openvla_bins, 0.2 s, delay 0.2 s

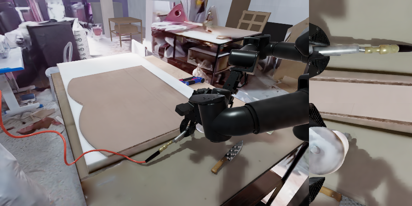R 297 88 924, -40 88 26, 73 47 -49, 90. L 161 158 937, -23 81 53, -58 -56 60, 21. Camera 716, 0 -85 -53

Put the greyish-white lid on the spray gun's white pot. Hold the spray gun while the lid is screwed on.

127 130 129 115 152 137 206 129 127 128 129 128 128 0
